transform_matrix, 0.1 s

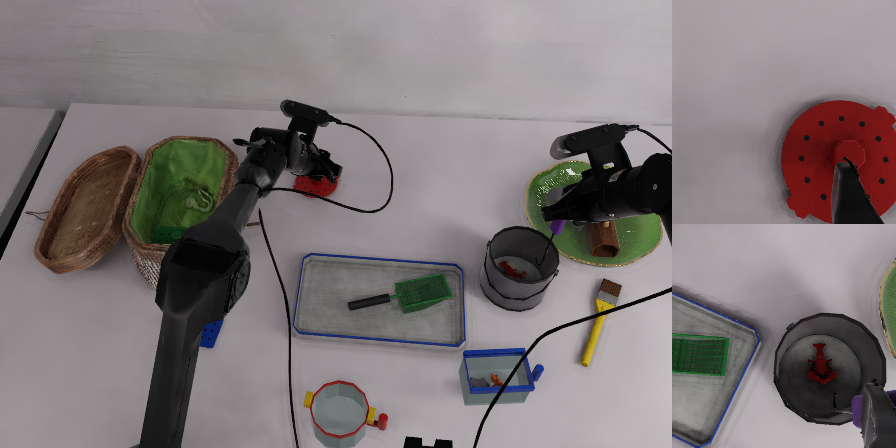R 384 -229 261, 52 22 -82, 39 -92 0, 10. L 611 149 83, 60 -19 -78, -33 -94 -3, 33. Camera -217 56 957, 62 4 -78, 6 -100 0
right matrix: 0.757 0.389 0.525 0.384 0.320 -0.921 0.222 -0.229 0.570 0.000 -0.822 0.261; gripper: 0.010
left matrix: 0.731 -0.331 0.597 0.611 -0.274 -0.943 -0.188 0.149 0.625 -0.026 -0.780 0.083; gripper: 0.033

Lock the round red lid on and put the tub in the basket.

right matrix: 0.756 0.389 0.526 0.384 0.319 -0.921 0.221 -0.230 0.571 0.001 -0.821 0.261; gripper: 0.000
left matrix: 0.748 -0.330 0.575 0.611 -0.273 -0.944 -0.186 0.152 0.604 -0.018 -0.796 0.071
